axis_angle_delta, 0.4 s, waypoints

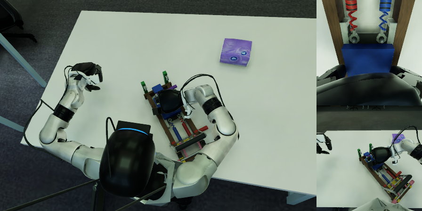R 299 0 66, 21 17 -96, -61 79 0, 73, tips -33 42 130, -35 126 124, -56 44 53. L 323 276 142, -1 -28 -96, 100 -2 0, 23, tips 23 67 122, 28 101 123, 53 40 49. Camera -98 -164 902, 42 21 -88, 20 -97 -14

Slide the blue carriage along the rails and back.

right position: -1.2 -0.9 -0.2; rotation: 0.05 0.93 -0.37 0.5; gripper: 2.9; thumb: 0.0 0.0 0.0; index: 0.0 0.0 0.0; middle: 0.0 0.0 0.0
left position: 0.0 0.0 0.0; rotation: -0.69 0.06 -0.72 0.4; gripper: 2.9; thumb: 0.0 0.1 0.0; index: 0.0 -0.1 0.0
